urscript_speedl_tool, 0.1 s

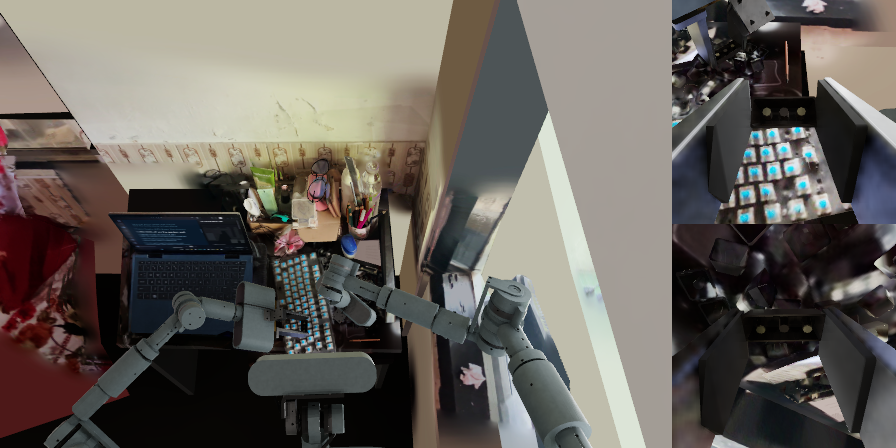R 52 1354 485, 23 94 25, -74 0 67, 40. L -90 1279 404, 81 59 2, 3 -1 -100, 35. Camera 1397, 0 88 48, 100 0 0

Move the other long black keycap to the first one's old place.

speedl(in_tool([0.019, 0.040, -0.010, -0.24, 0.01, -0.65]), a=5) # right
rq_move(170) # right
speedl(in_tool([0.000, 0.000, 0.000, 0.00, 0.00, 0.00]), a=5) # left
rq_move(173) # left
